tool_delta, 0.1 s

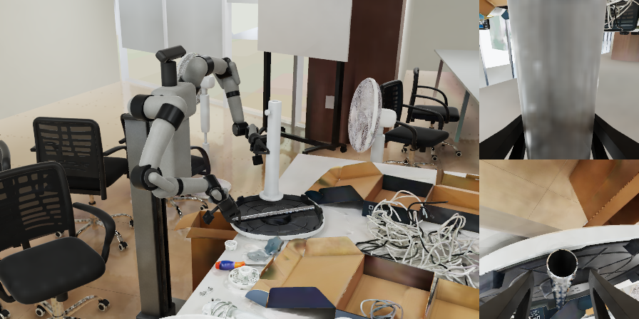R -13 911 1794, 42 82 38, -34 -24 91, 49. L 140 669 1943, 58 15 -80, 81 1 59, 51. Camera 965, 0 34 94, 100 0 0

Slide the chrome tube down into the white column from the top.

R488501519500497500497 L500500500500500500459
